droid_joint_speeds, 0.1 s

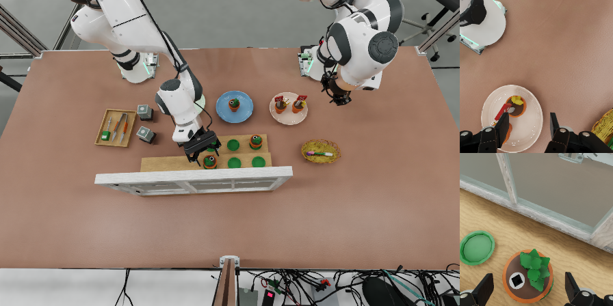R joints 52 30 -14 -118 1 180 12, 569 -80 123, 48 27 -83, 50 -87 1, 86. L joints 64 -64 -69 -137 -44 83 -96, 328 420 242, -29 11 -95, 83 53 -19, 54. Camera 823 26 935, -33 -2 -94, 0 100 -2

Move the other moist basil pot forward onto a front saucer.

[-0.01, 0.01, 0.00, 0.00, 0.00, 0.01, 0.00, 0.03, 0.00, 0.00, 0.00, 0.00, 0.00, 0.00, 0.00, 0.39]
